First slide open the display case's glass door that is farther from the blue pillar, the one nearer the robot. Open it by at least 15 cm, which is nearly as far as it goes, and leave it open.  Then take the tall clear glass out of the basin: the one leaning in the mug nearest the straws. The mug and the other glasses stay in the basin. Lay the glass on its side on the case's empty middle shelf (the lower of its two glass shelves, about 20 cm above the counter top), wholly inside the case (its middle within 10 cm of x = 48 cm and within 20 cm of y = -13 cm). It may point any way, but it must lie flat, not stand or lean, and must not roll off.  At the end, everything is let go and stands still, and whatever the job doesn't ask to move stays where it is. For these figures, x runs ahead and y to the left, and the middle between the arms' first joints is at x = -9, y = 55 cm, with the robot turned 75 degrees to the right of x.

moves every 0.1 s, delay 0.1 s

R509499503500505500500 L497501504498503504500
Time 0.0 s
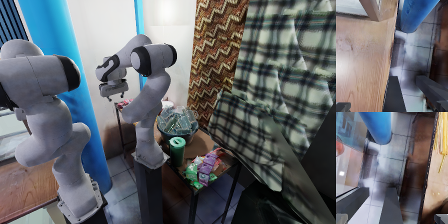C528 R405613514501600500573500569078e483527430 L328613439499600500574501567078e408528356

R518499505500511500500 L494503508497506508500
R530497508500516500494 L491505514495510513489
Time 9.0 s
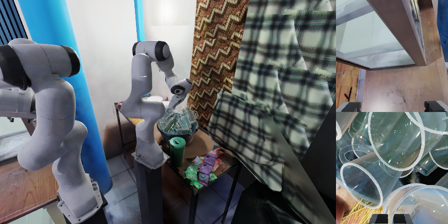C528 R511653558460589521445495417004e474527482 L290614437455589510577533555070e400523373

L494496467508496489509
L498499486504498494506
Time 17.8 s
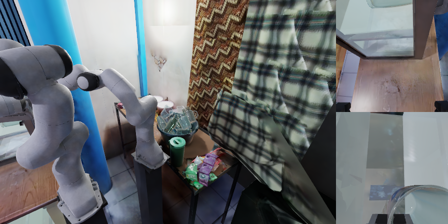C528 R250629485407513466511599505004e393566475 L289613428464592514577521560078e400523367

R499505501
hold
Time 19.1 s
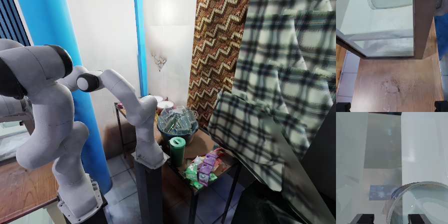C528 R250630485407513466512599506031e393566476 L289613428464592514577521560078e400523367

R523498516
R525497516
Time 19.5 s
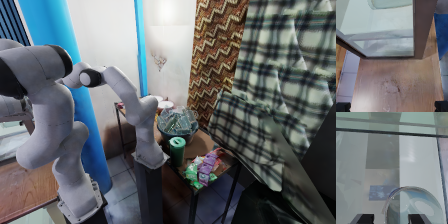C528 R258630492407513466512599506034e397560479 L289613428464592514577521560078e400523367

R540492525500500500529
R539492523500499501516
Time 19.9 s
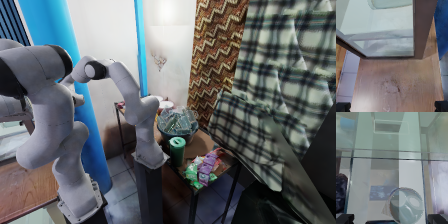C528 R273627502407513466511599506068e406550482 L289613428464592514577521560078e400523367

R514498507500499500508
R505499501
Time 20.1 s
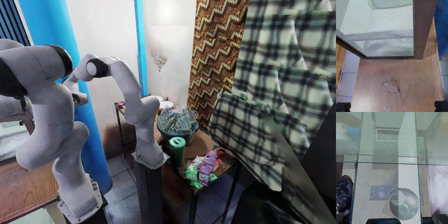C528 R278626505407513466511599506076e409548482 L289613428464592514577521560078e400523367

hold
hold
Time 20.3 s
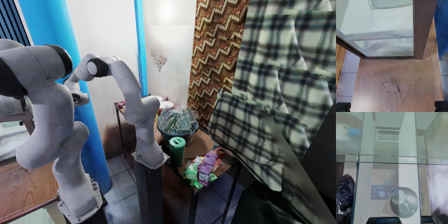C528 R279626504407512465511599506076e409547483 L289613428464592514577521560078e400523367

hold
hold
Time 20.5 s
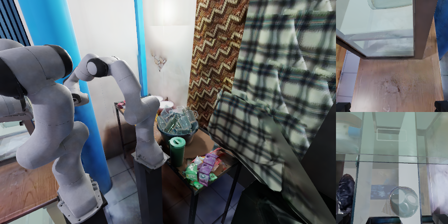C528 R279626504407512465511599506076e409547482 L289613428464592514577521560078e400523367

hold
hold
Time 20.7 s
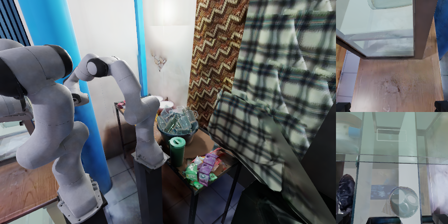C528 R279626504407512465511599506076e409547482 L289613428464592514577521560078e400523367

hold
hold
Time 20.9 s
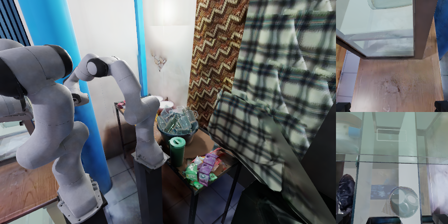C528 R279626504407512465511599506076e409547482 L289613428464592514577521560078e400523367

hold
hold
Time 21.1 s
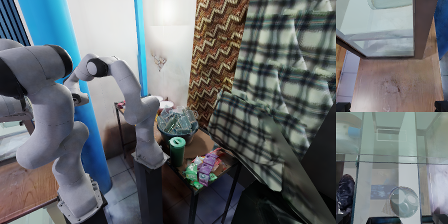C528 R279626504407512465511599506076e409548482 L289613428464592514577521560078e400523367

hold
hold
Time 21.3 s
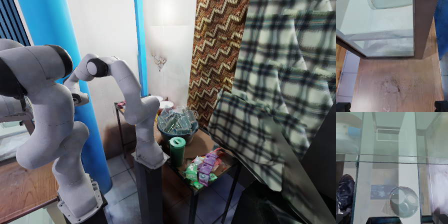C528 R278626504407512465511599506076e409548482 L289613428464592514577521560078e400523367

hold
hold
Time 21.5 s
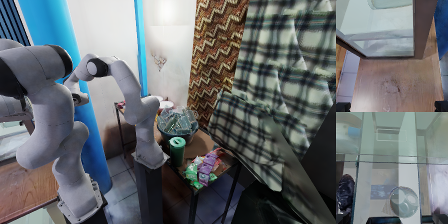C528 R278626504407512465511599506076e409548482 L289613428464592514577521560078e400523367

done
